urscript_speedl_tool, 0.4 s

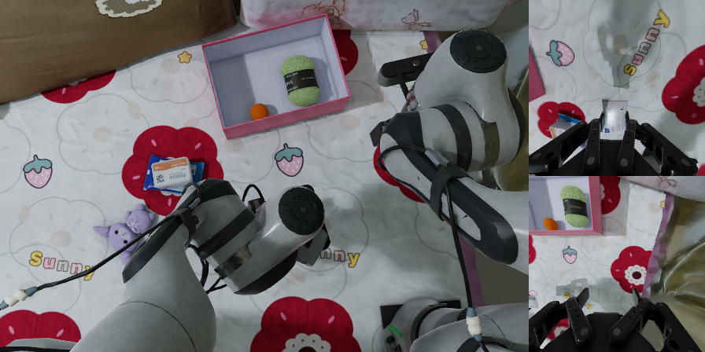R 270 916 284, 1 100 -1, 97 -1 24, 89. L -15 1020 102, -18 98 -1, 29 4 -96, 42. Camera 1111, 0 97 22, 100 0 0

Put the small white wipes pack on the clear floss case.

speedl(in_tool([-0.023, 0.021, -0.007, -0.01, 0.01, 0.00]), a=5) # right
rq_move(1) # right
speedl(in_tool([-0.047, -0.104, 0.001, 0.01, -0.01, 0.05]), a=5) # left
rq_move(195) # left
